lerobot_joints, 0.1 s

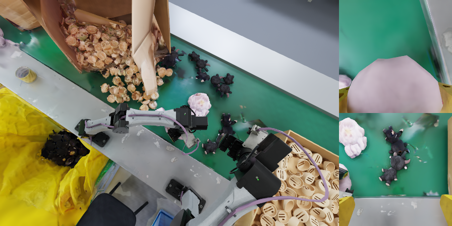R joints -12 77 97 -84 -7 -12, 270 -341 302, 44 2 -90, 2 -100 -1, 94. L joints -58 145 140 -83 2 55, 254 -121 70, -2 -4 -100, -92 39 0, 77. Camera 85 -150 910, 26 15 -95, 53 -85 0
{"right_j1.pos": -12.5, "right_j2.pos": 76.8, "right_j3.pos": 96.8, "right_j4.pos": -84.2, "right_j5.pos": -6.7, "right_j6.pos": -11.9, "right_grip.pos": 100, "left_j1.pos": -58.3, "left_j2.pos": 145.0, "left_j3.pos": 139.8, "left_j4.pos": -83.4, "left_j5.pos": 2.1, "left_j6.pos": 54.7, "left_grip.pos": 82}

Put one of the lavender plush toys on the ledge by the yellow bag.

{"right_j1.pos": -12.5, "right_j2.pos": 76.8, "right_j3.pos": 96.8, "right_j4.pos": -84.2, "right_j5.pos": -6.7, "right_j6.pos": -11.9, "right_grip.pos": 100, "left_j1.pos": -58.2, "left_j2.pos": 142.3, "left_j3.pos": 140.8, "left_j4.pos": -87.3, "left_j5.pos": 2.1, "left_j6.pos": 54.9, "left_grip.pos": 39}
